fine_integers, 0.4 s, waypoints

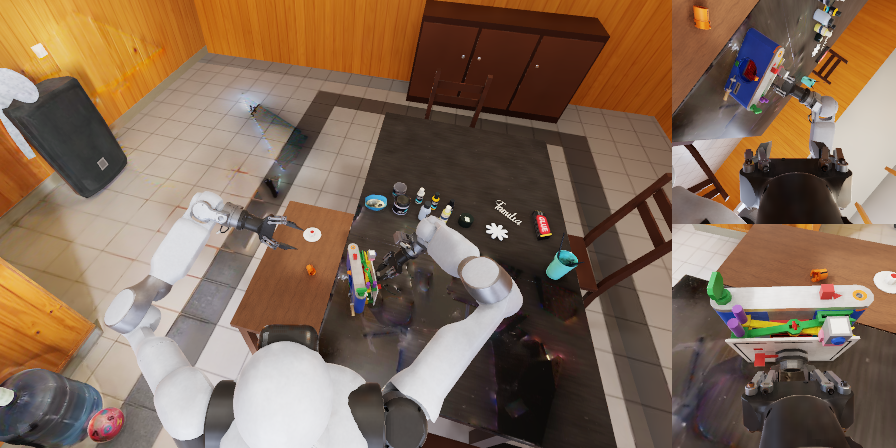R 526 -246 65, -6 50 -86, 99 11 0, 36. L 503 43 323, -18 -95 -27, 57 -32 75, 64. Camera -119 -62 1162, 63 -1 -77, 1 -100 2
52641,-24556,6475,-17993,-20151,-4836,3603,50315,4288,32324,18312,4512,-6015,6401

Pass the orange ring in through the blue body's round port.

52641,-24495,6473,-17992,-20165,-4827,0,53248,-145,20331,21221,5690,-5780,6566
